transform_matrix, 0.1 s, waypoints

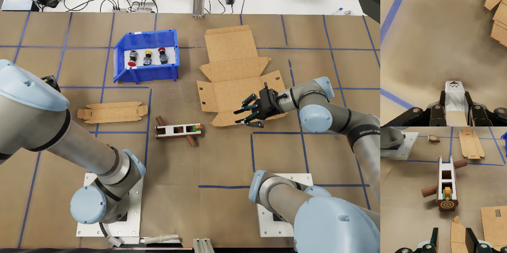R 327 -147 171, -7 76 -65, 100 9 -1, 36. L 418 659 43, -1 0 -100, -85 -52 1, 24. Camera 28 52 959, 31 -1 -95, 0 -100 1
right matrix: -0.052 0.996 -0.073 0.327 0.648 0.089 0.756 -0.147 0.760 -0.008 -0.650 0.171; gripper: 0.036
left matrix: 0.520 -0.854 -0.010 0.418 -0.854 -0.520 -0.003 0.659 -0.002 0.010 -1.000 0.043; gripper: 0.024

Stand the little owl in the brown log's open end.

right matrix: -0.056 0.996 -0.068 0.328 0.646 0.088 0.758 -0.151 0.761 -0.001 -0.648 0.173
left matrix: 0.524 -0.851 -0.006 0.418 -0.851 -0.524 0.002 0.660 -0.005 0.004 -1.000 0.087; gripper: 0.000
